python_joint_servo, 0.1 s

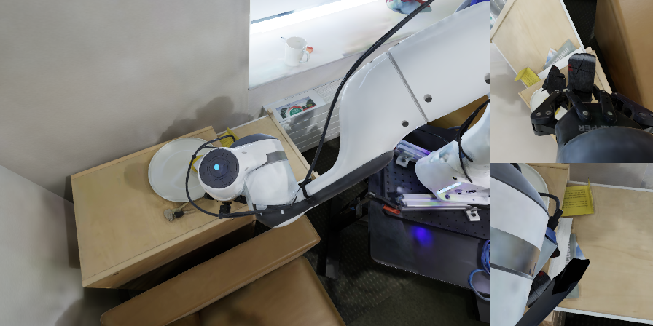R joints 34 46 -10 -91 -12 135 23, 640 247 71, 8 -25 -97, -17 95 -26, 51. Camera 522 495 736, 13 -48 -87, -96 -27 1
arm.servo_j([0.587, 0.811, -0.176, -1.593, -0.201, 2.354, 0.404])
arm.gripper.move(0.051)

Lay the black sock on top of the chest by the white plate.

arm.servo_j([0.604, 0.935, -0.179, -1.408, -0.217, 2.245, 0.389])
arm.gripper.move(0.011)
